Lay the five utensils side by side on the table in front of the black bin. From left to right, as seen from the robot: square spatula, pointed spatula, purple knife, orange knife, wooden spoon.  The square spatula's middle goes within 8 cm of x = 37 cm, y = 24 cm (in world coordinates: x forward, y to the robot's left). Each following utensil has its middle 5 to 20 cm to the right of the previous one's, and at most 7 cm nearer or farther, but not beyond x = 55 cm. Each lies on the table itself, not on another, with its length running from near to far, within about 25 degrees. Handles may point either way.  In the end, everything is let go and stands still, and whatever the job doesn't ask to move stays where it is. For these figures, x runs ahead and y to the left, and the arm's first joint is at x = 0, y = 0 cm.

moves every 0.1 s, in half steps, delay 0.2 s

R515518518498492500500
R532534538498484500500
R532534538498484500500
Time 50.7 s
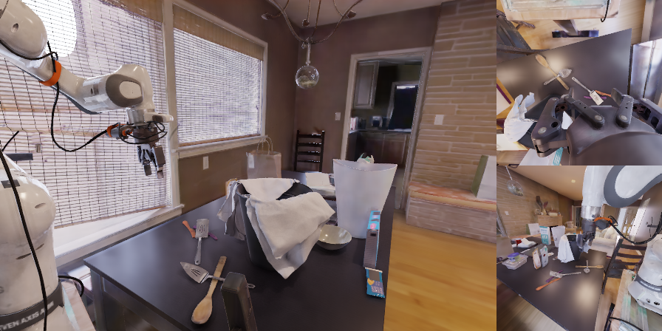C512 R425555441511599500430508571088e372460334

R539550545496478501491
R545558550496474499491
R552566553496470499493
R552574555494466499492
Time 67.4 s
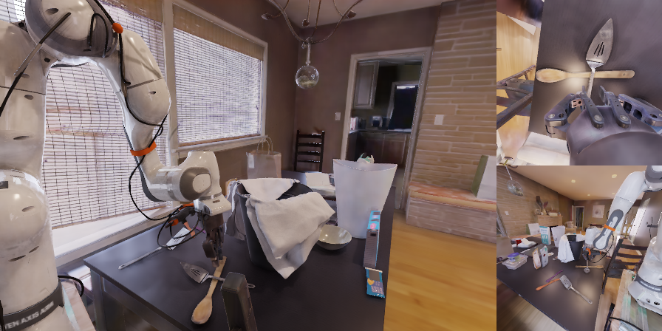C512 R480614415514599493518504598036e417462369

R525506507509506495500
R525504507507506495500
R525502507507506493500
R525502509507506493500
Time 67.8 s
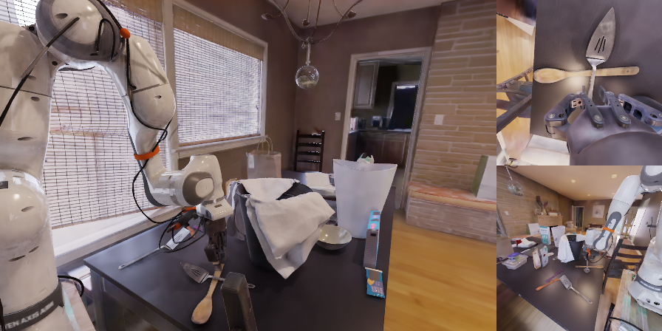C512 R482618414514599493522504598036e420464371

R524500511509504495500
R518496514509502495500
R514490514509502495500
R512486514507502495500
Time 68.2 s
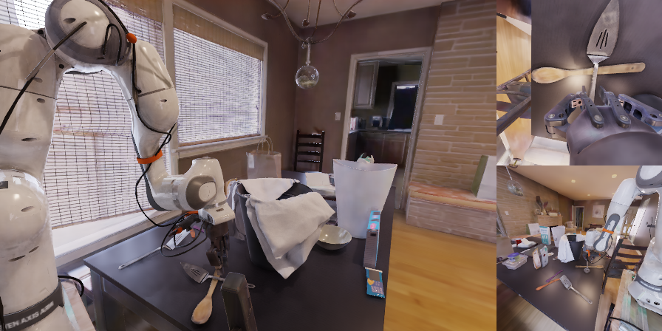C512 R484620413515599493524503597036e422465373

R512484514507500495500
R510482515507500495500
R510484515507500495500
R508484511506500497500
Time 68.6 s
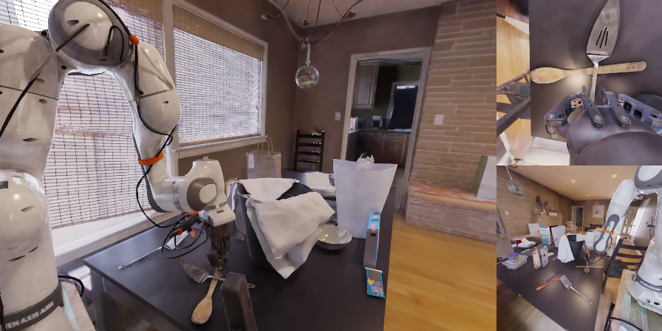C512 R484620414515599494524503597036e422465373

R505486507
R500488502
R498490500
R498492498
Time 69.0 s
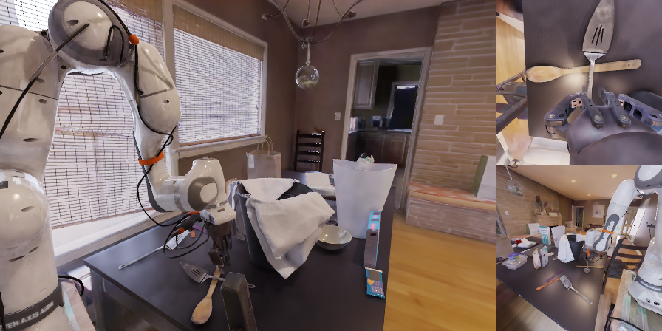C512 R486619415517599496524500597036e422465373

R495496497
R494498497
R492500497
R492502497
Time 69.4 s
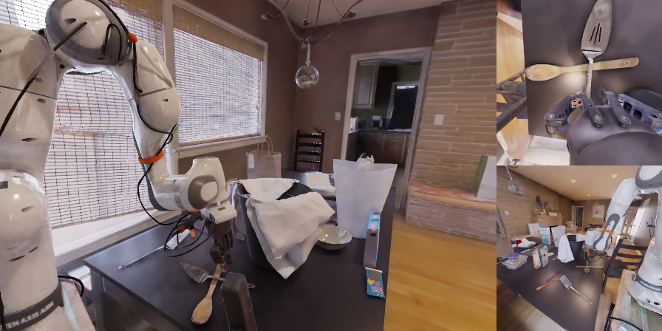C512 R486618415517598496525500597036e422465372

R494502499
R498500498
hold
hold
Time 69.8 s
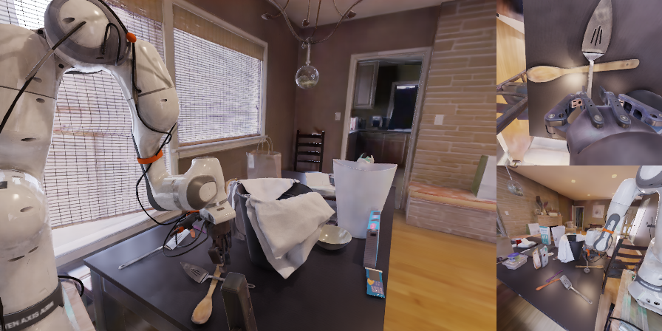C512 R485618415516599496525500597036e422465372

hold
hold
hold
hold
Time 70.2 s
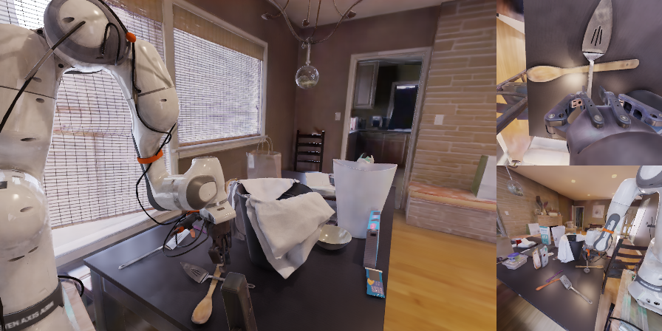C512 R485618415516599496524500597036e422465372

R502526502
R503552506
R509570505500498500500
R515582506
R521576507
R523566509
